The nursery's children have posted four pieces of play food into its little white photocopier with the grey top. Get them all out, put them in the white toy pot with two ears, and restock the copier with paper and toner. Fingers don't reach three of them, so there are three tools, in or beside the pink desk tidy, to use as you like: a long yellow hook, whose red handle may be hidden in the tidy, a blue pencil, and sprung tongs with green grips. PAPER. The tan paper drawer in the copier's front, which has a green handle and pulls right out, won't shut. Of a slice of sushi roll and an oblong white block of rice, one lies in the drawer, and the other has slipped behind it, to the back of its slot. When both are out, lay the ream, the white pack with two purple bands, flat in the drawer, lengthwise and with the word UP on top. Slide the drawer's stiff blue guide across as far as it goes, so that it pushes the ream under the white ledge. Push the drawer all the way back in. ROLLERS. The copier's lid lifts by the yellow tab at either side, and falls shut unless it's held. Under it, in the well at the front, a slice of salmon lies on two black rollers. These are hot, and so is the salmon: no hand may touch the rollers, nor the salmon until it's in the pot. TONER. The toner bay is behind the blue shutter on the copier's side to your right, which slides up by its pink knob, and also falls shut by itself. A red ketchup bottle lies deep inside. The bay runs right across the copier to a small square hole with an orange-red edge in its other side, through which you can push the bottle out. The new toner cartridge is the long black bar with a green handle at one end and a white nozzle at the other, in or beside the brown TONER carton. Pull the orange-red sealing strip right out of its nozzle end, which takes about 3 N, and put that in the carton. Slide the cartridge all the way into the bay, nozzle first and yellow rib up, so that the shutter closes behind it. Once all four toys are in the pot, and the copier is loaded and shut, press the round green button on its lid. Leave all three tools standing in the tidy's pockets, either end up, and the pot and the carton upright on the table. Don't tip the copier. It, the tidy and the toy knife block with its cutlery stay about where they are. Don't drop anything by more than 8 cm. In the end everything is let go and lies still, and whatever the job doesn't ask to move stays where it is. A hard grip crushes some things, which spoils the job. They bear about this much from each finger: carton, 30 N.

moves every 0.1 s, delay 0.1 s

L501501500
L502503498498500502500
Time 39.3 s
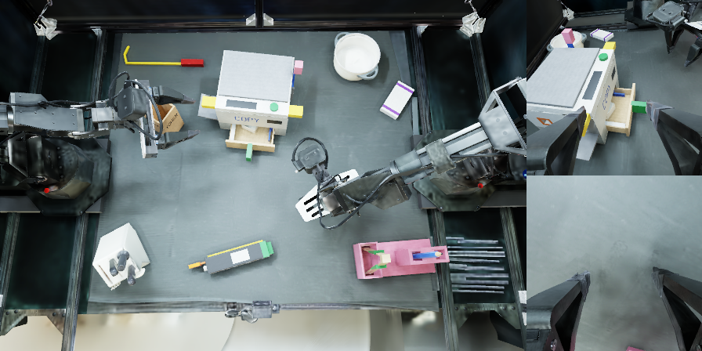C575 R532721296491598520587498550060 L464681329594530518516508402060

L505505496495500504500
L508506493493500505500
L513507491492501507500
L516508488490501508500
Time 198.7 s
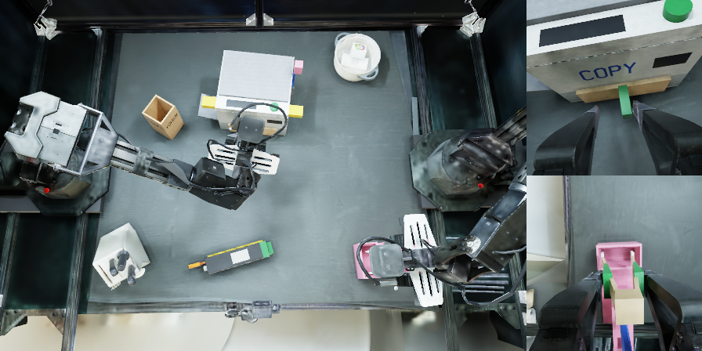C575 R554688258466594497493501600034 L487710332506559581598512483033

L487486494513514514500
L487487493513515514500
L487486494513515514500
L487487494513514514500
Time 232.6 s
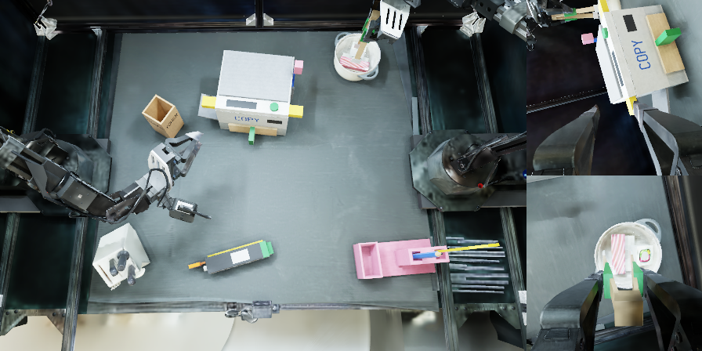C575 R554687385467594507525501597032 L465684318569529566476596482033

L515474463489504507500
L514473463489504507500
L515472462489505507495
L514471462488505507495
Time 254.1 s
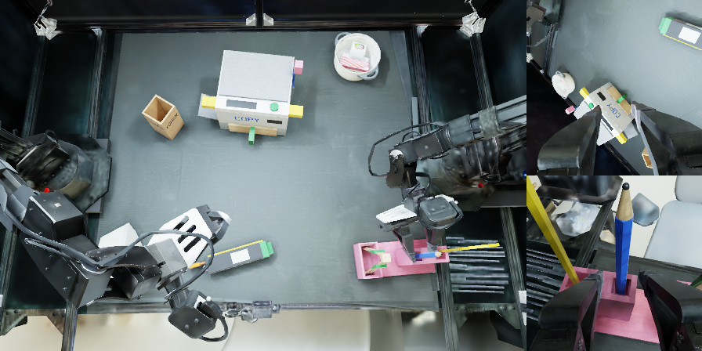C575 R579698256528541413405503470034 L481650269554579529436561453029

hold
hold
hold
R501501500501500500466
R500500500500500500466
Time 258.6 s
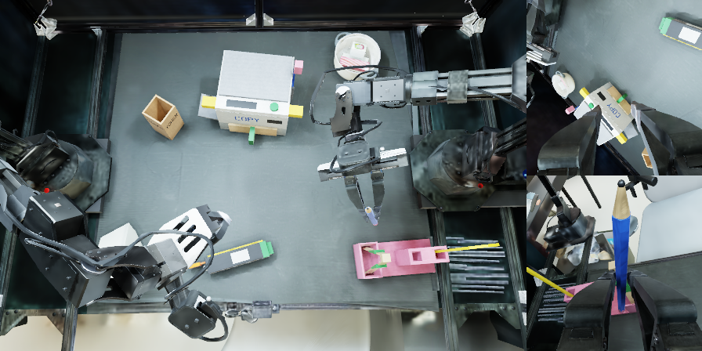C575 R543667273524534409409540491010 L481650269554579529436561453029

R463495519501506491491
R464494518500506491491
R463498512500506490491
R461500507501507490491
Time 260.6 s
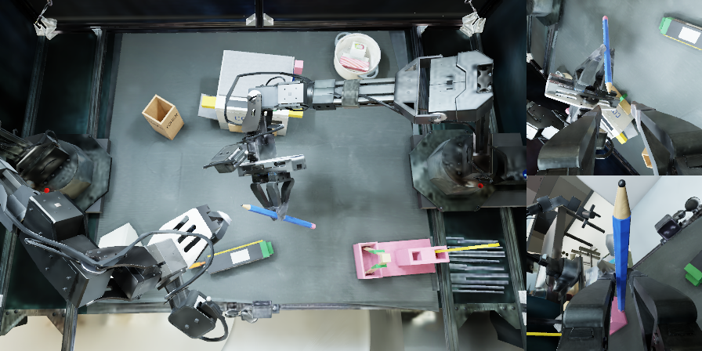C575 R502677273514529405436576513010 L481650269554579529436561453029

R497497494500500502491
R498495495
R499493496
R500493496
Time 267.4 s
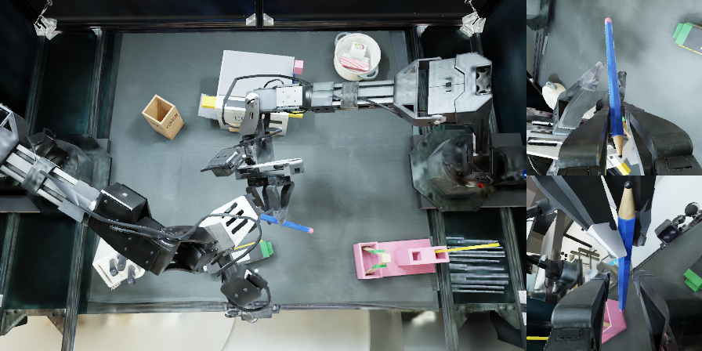C575 R501676271514529405436575513022 L494670276553580528435560452010

hold
hold
hold
R499498512501500499509
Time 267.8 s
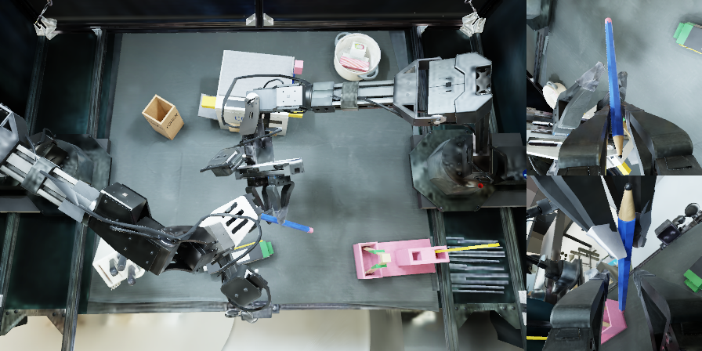C575 R501676271514529405435575513022 L495670277553580528436560453010

R498494524501500499509
R497492533500501500514
R496493538500501499509
R500497541504508499505
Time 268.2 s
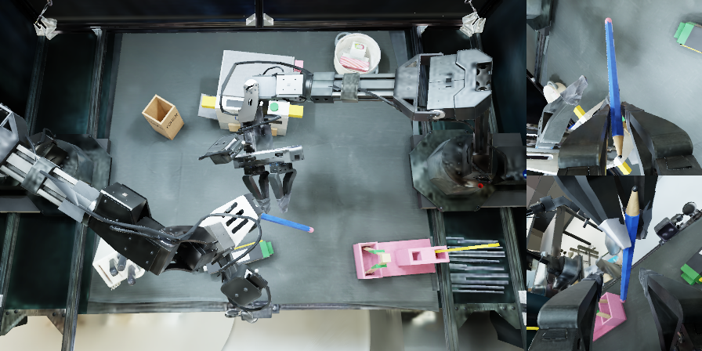C575 R500672278514530406434574513037 L495670277553580529436560453010

R505500541509513500500
R510499543513517501500
R513496542514518501500
R512498536512516501500 L493501514500499504490
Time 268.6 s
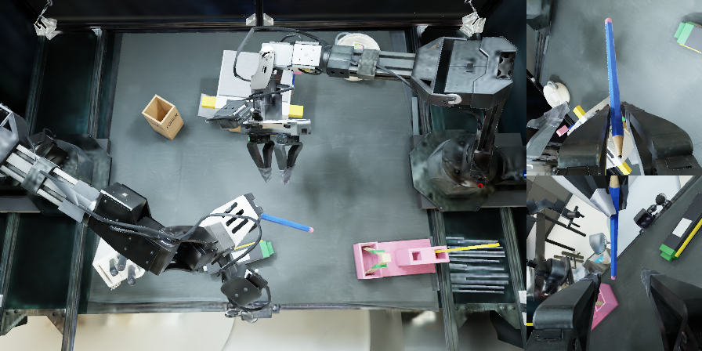C575 R501670292500540408436571531039 L495670277553580529436560453010

R510500531510514500500 L487504527500498508490
R509501528509512500500 L483502538500496510490
R507502519506508499500 L488499532499496507490
R507503520506509499500 L485500530498497508490
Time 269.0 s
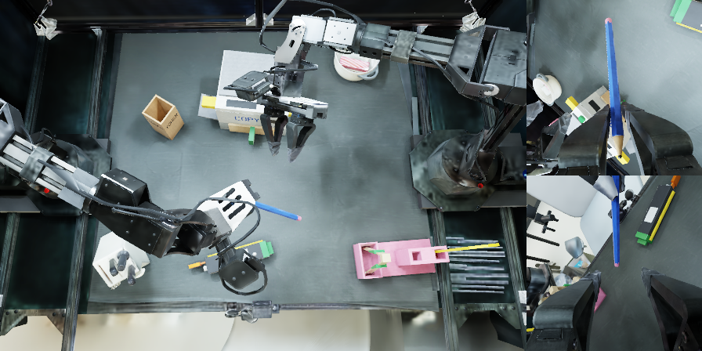C575 R504669303485551415441564549039 L490671284546584530431555452010

R508504522507510499500 L480501530498498510490
R508503527508512500500 L476502536497497511490
R507504521505509500500 L483501527498497508490
R507505520505509499500 L481501525497497508490
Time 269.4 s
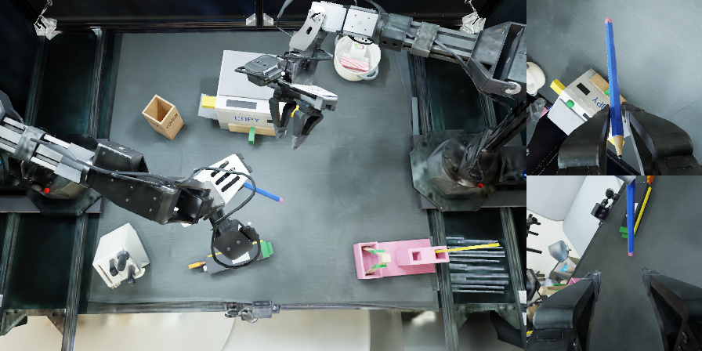C575 R506668310475558422445558561039 L483672294535589529427545449010

R508507522506510499500 L476503525496499510490
R508506527508512499500 L472503531495498511490
R506507521505509499500 L479502525496498508490
R507508522506510499500 L475502519494499508490
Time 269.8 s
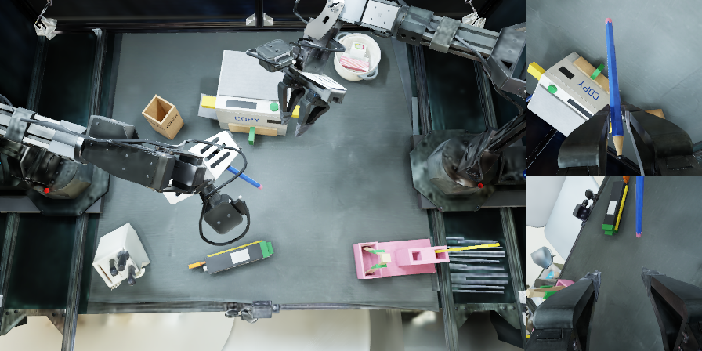C575 R507667317466564431452551571039 L475673303524593526423535446010

R508509525507511499500 L469503517491500509490
R509509529508512500500 L465503519490500510490
R510512532509514500500 L463503521488498510490
R511514534510515500500 L462504519486498510490
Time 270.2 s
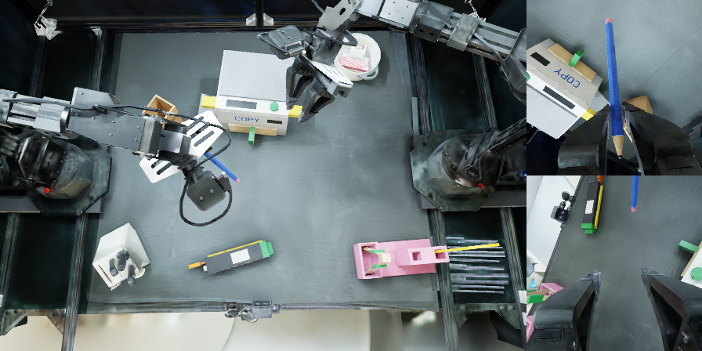C575 R510668326457569442459543581039 L464674309515597517420522444010

R510514529508513499500 L469504514488498508490
R511516532508514499500 L470505515487497508490
R512519536510516499500 L467506515484497508490
R509517527507512499500 L476506512488497506490
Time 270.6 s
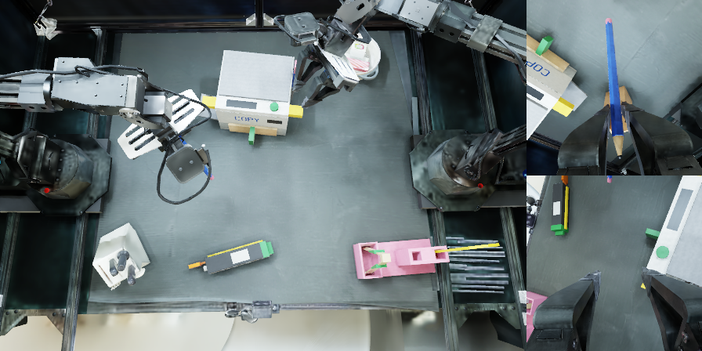C575 R512670336447574458472532591039 L453674315505600503420506440010

R510518529508512499500 L480505512487495506490
R511521534510515500500 L479507512485495506490
R509518527507512500500 L483506511488495505490
R511518530507513499500 L486506513487492504490
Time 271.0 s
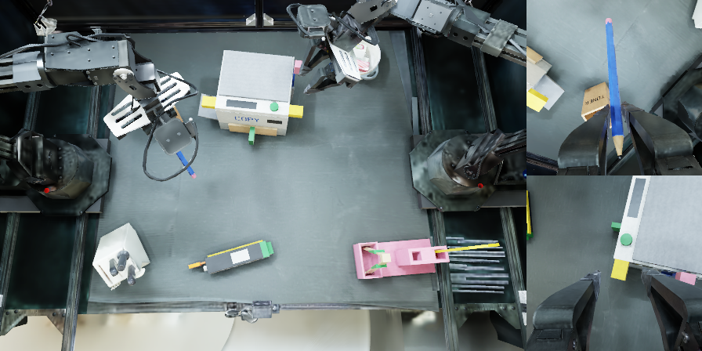C575 R515673346440576475485520597039 L445676321499599489424492435010

R513521535509515499500 L487508513484492504490
R510518528507512499500 L490507510487493504490
R511520529508513499500 L492507512487491503490
R513521533509515500500 L495508511484490501490
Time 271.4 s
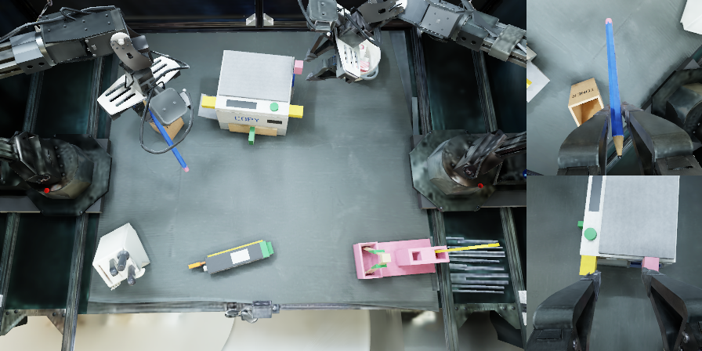C575 R518676356436577492499509600039 L440677326499597476431481430010

R511518528507512500500 L496507509487492501490
R507514516503507499500 L497505513486490499490
R504512506500503498500 L498504513484489498490
R503511502499501498500 L497503518482485496490
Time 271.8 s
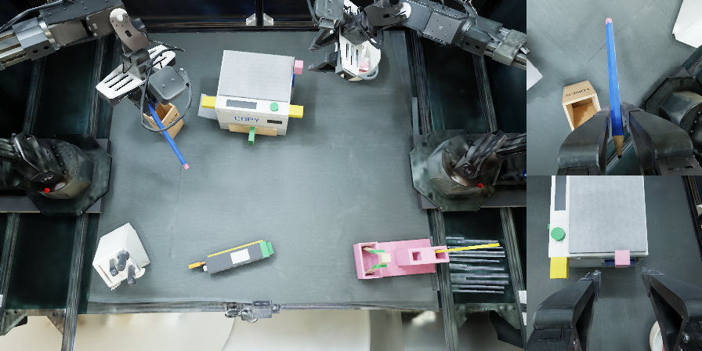C575 R520679363435575506510501600039 L438678330503593463439472426010

R503512502498501497500 L497502521482483494490
R503511502498501498500 L498501521483484492490
R502510502 L498499522483484490490
R502508502 L497497522484484489490
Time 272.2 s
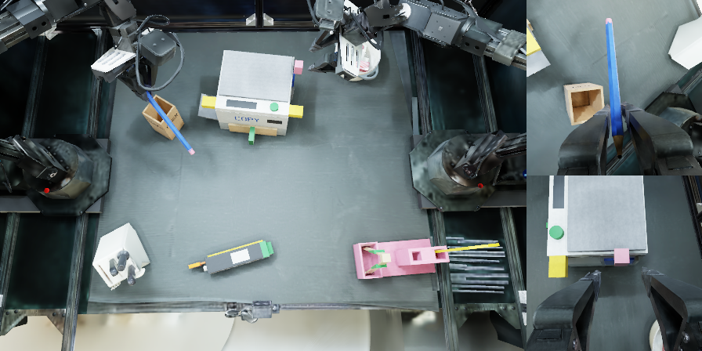C575 R520680364435576506510501599039 L436678338519584449452463420010

R501505501 L497496524485484488490
R501504501 L496495526486484487490
L496494527487484486490
L494493529489483485490
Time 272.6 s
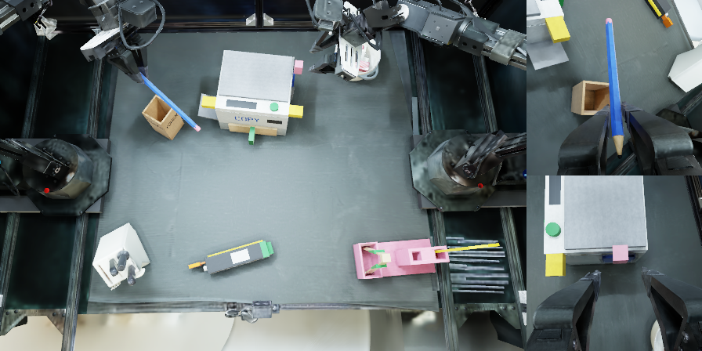C575 R521681364436577505511502599039 L434677347540573444463457417010

L493492529490483484490
L491497529491483484490
L489502530492483484490
L490516526493484485490
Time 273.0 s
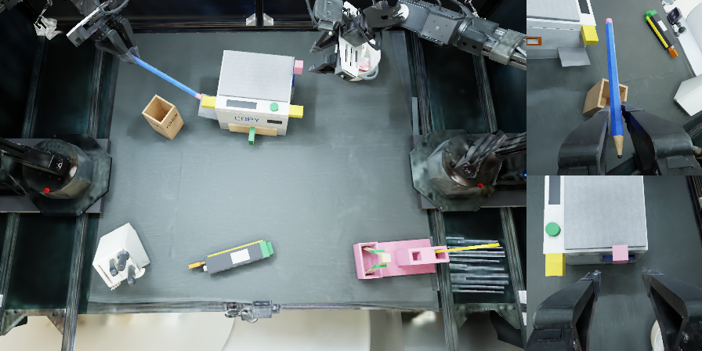C575 R521681364436577505511502599039 L430675357562560449474455415010

L492527523495485486490
L496525515496488489490
L496528510496489491490
L497533507497490491490
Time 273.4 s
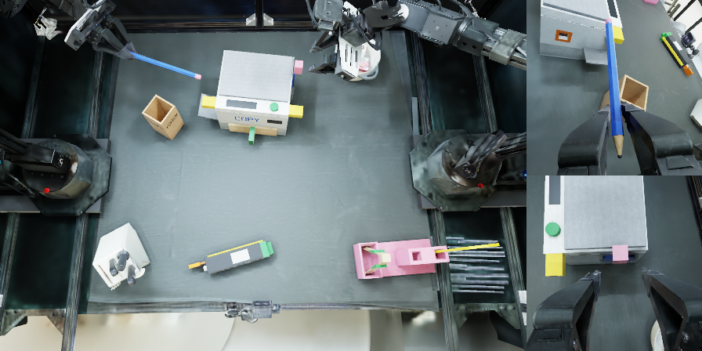C575 R521681364436577505511502599039 L426683364576550459482455413010

L496536507497489492490
L500537507497490493490
L505537506497491494490
L506528504498494496490
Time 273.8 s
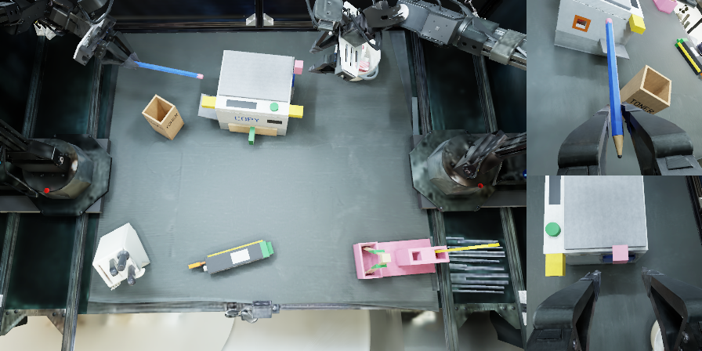C575 R521681364436577505511502599039 L425696367583544466488455412010

L510522503498496497490
L512518504499498497490
L513517503498499497490
L513514501498500497490
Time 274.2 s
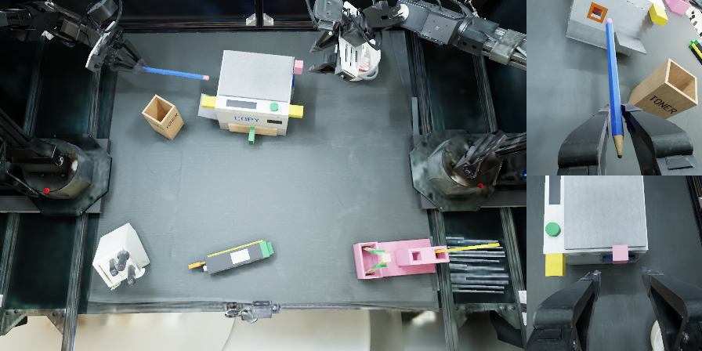C575 R521681364436577505511502599039 L427705368585543470492454412010

L512509502
L511506504
L511504505
L510503505
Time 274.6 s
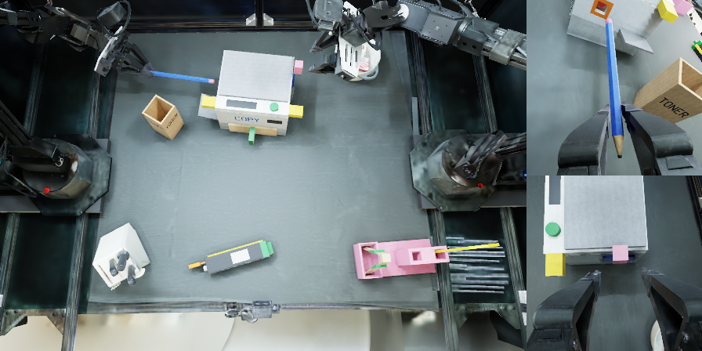C575 R521681364436577505511502599039 L430709369585542469492452412010

L509502505
L509501504
L509501504
L509502504
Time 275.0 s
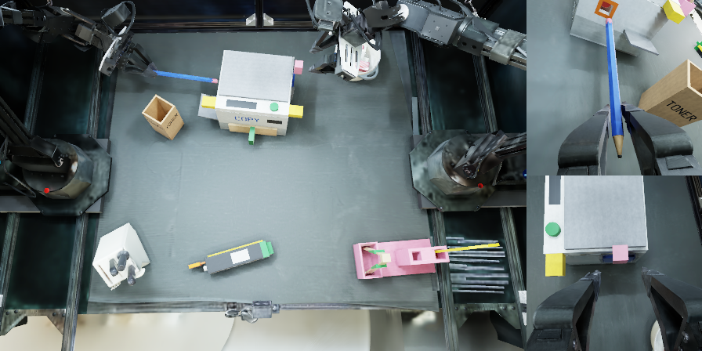C575 R521681364436577505511502599039 L432710370585542469492452412010

L507500504
L505499503
L505498502
L504498502
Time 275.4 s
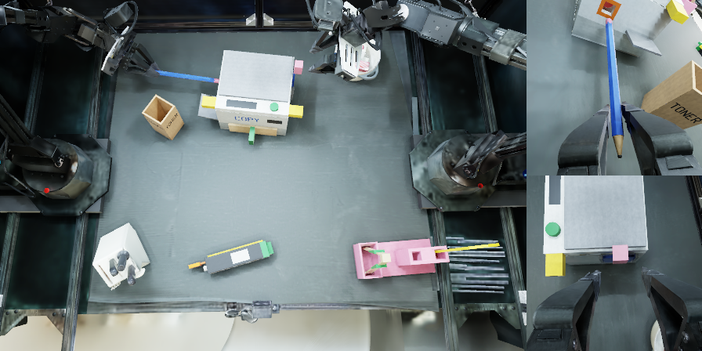C575 R521681364436577505511502599039 L432711370585542469492453412010

L504498502
L503499501
L502499501
L502499500
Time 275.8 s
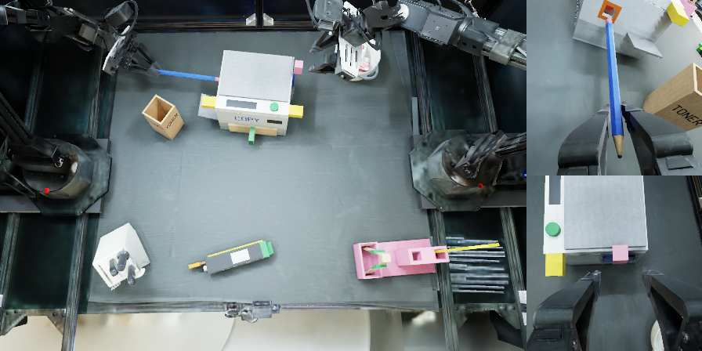C575 R521681364436577505511502599039 L433710371586541469491453412010

hold
hold
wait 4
R494506501 L502498500
R490512501 L503497500
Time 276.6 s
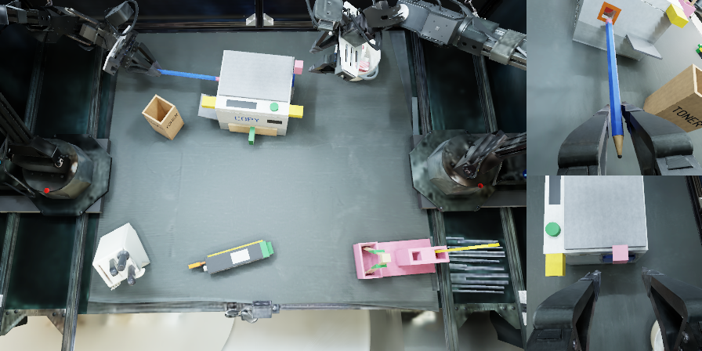C575 R521682364436577505511502599039 L434710371586540469490453412010

R490511501 L503497500
R491511498 L505498500
R490510497 L506498499
R491507497 L505498500
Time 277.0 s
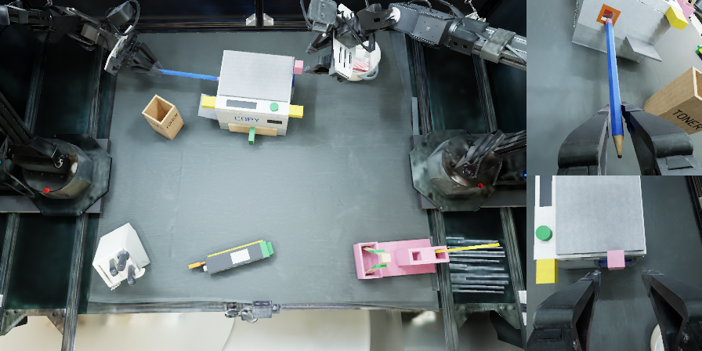C575 R518685366436577506512502599039 L435710371586540469490453412010

R492507497 L505498499
R492507497 L507499499
R492506497 L508498499
R493503497 L508497499
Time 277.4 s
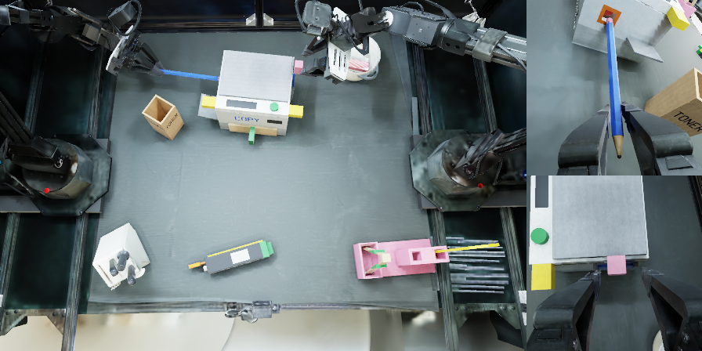C575 R516688366436577506512502599039 L435710371586540469490453412010

R494503497 L509497499
R493503497 L510497498
R493504497 L511497498
R493504497 L512497497
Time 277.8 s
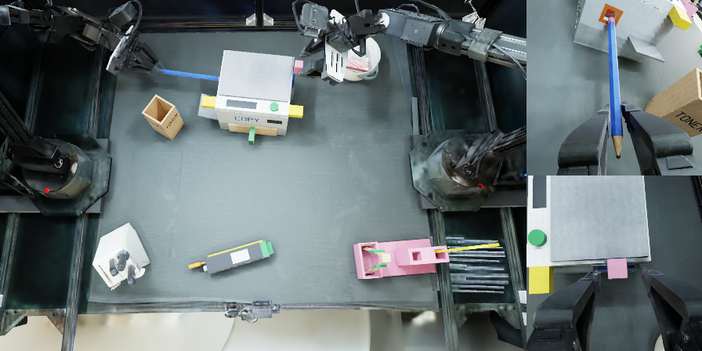C575 R515689366436577506512502599039 L435711371586541470491453412010

R493502497 L513496496
R494500497 L512496496
R495499497 L512496496
R496498497 L512496496
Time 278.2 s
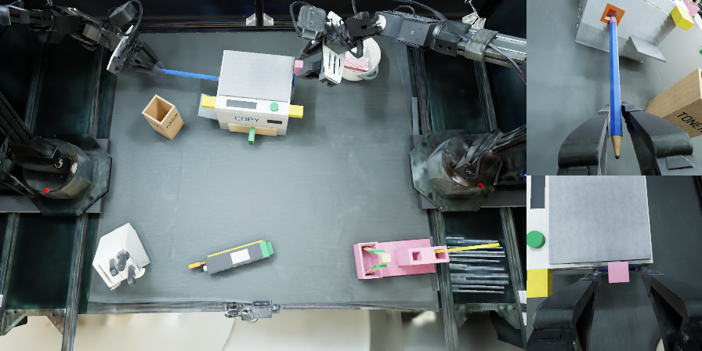C575 R515690366436577506512502599039 L435711371586541470492454412010

R496498497 L512496496
R496498497 L512496496
R496498498 L512496496
R497498499 L512496496
L513495495
L512496496
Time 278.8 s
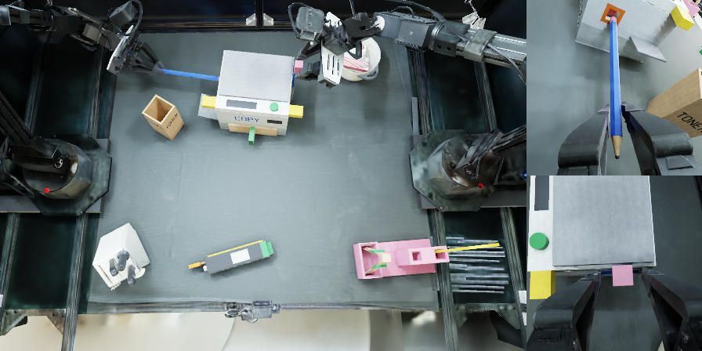C575 R514690365436577505511502599039 L435711371586541470492454412010

L512495495
L512495496
L512496495
L512495496
L512495495
L512495496
L512496495
R500501500500500499461 L510495496
R500499500501500500461 L507495496
R501500501500501500474 L504494497
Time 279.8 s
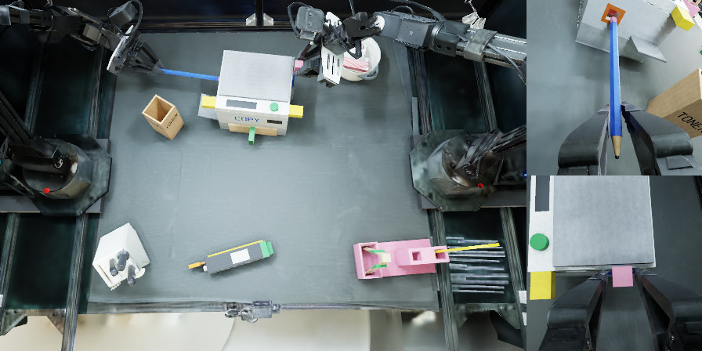C575 R514690365436577505511502599022 L435711371586541470492454412010

R501501500500501500483 L502493498
R500501500500500500483 L499493499
R500500499500500500483 L496493499
L497495500
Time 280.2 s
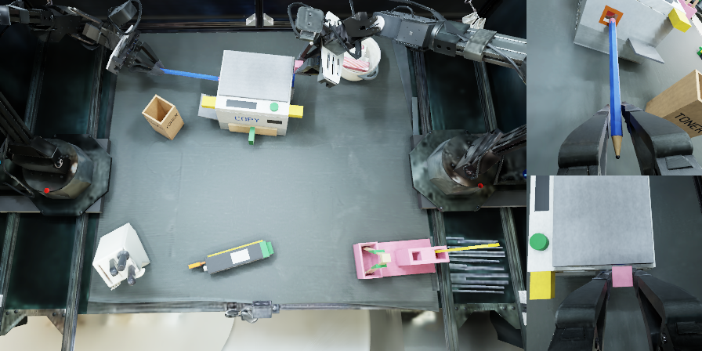C575 R514690365436577505511502599018 L435710371586540469491453412010

L497496501
L497497501
L497497501
L498497501
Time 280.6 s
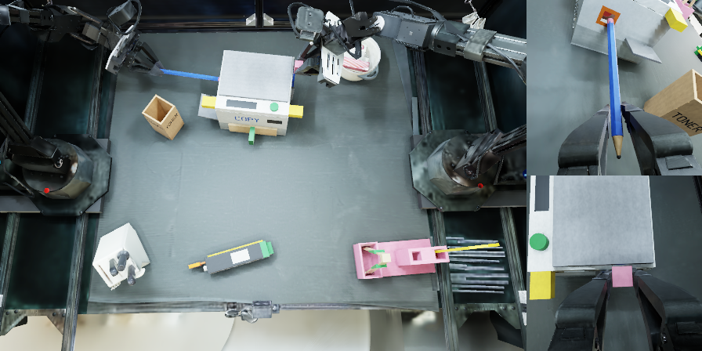C575 R514690365436577505511502599018 L435710371586540468490453413010

L498497501
R500492500 L498497502
R499484500 L498498501
R500480499
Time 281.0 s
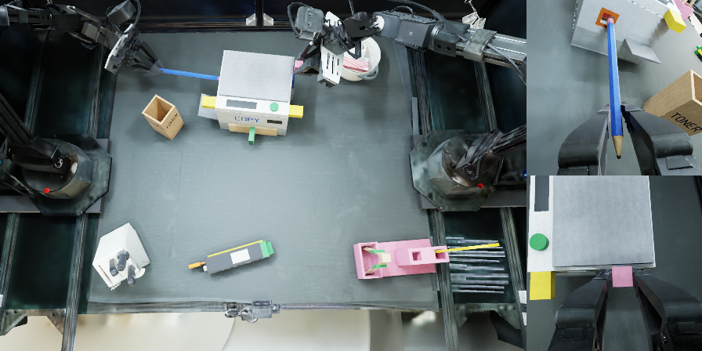C575 R514690365437577505511502599018 L435709371586540468490453412010

R500477500
R500479501
R500485501
R500486500
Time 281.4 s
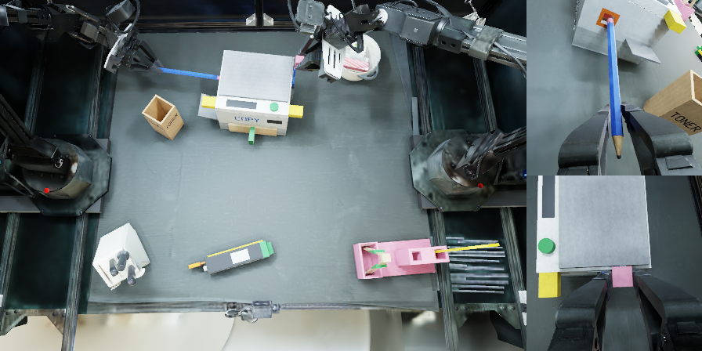C575 R514685365437577505511502599018 L435709371586540469490453412010

R500486501
R500487500
R499486500
R499487500
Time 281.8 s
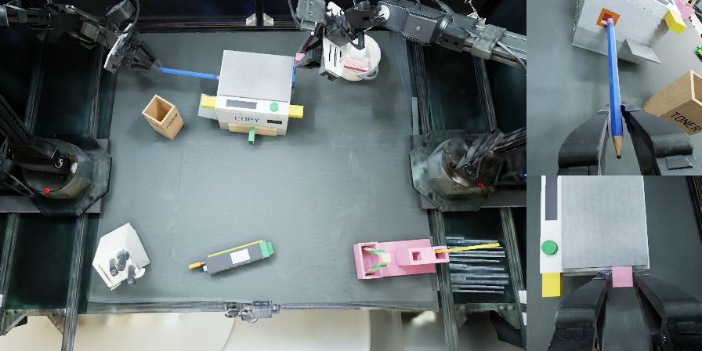C575 R514683365437577505511502599018 L435709371586540469490453412010

R499487500
R499487500
R500489501
R499491500
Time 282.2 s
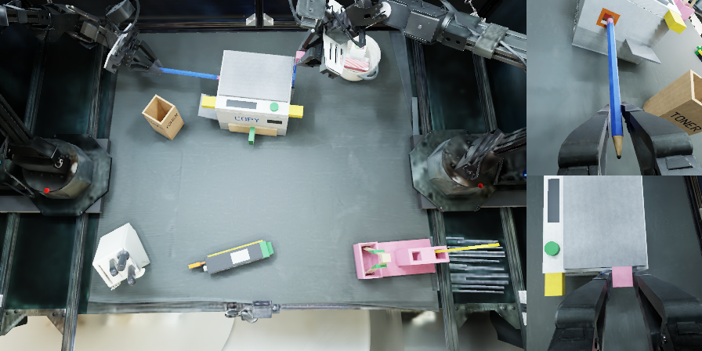C575 R514681365437578505511502599018 L435709371586540469490453412010

R500493500
R500493500
R500493500
R499492500
R500494500
R499496500
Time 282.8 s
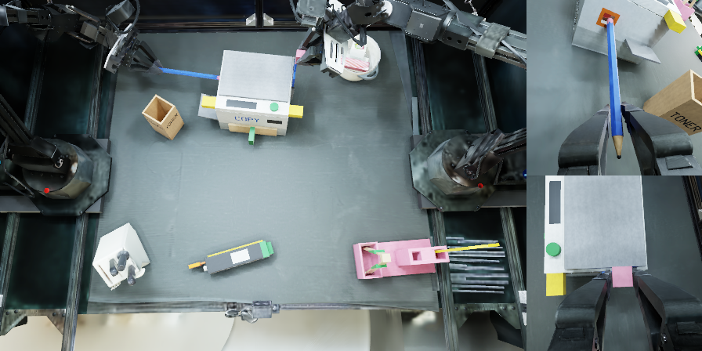C575 R514680365437577505511502599018 L435709371586540469490453412010

R500497500
hold
hold
hold
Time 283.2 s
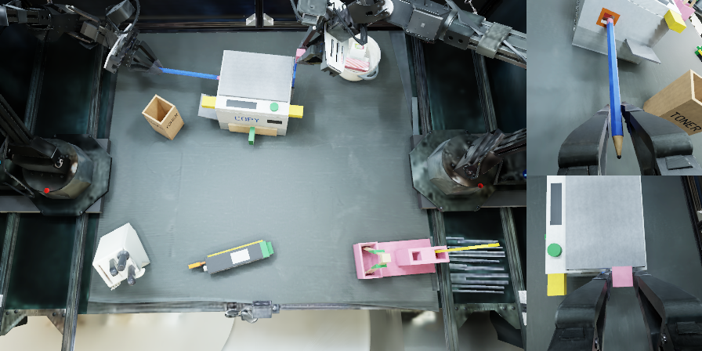C575 R514679365436577506511502599018 L435709371586540469490453412010

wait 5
L501500501
L502500503
L504500502
L506500502
L508500501
L509500501
L510500500
L511500499
